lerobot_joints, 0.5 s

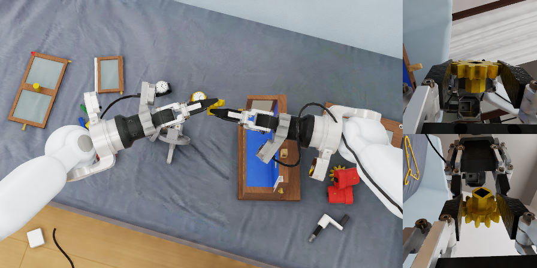R joints 1 73 -80 47 -59 28 67, 491 146 321, -9 99 7, -27 -10 96, 36. L joints 47 -39 14 -78 -109 22 47, 507 157 329, 55 -83 7, -28 -10 96, 48. Camera 85 59 1417, 31 9 -95, 27 -96 0
{"right_j1.pos": 1.1, "right_j2.pos": 72.6, "right_j3.pos": -79.7, "right_j4.pos": 46.7, "right_j5.pos": -58.8, "right_j6.pos": 28.2, "right_j7.pos": 66.6, "right_grip.pos": 37, "left_j1.pos": 46.9, "left_j2.pos": -38.8, "left_j3.pos": 13.7, "left_j4.pos": -78.4, "left_j5.pos": -109.0, "left_j6.pos": 22.0, "left_j7.pos": 46.8, "left_grip.pos": 50}

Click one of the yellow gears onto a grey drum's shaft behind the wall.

{"right_j1.pos": 0.8, "right_j2.pos": 73.0, "right_j3.pos": -79.6, "right_j4.pos": 46.6, "right_j5.pos": -58.6, "right_j6.pos": 28.2, "right_j7.pos": 66.7, "right_grip.pos": 0, "left_j1.pos": 46.4, "left_j2.pos": -38.5, "left_j3.pos": 14.5, "left_j4.pos": -78.4, "left_j5.pos": -109.2, "left_j6.pos": 21.6, "left_j7.pos": 46.8, "left_grip.pos": 5}
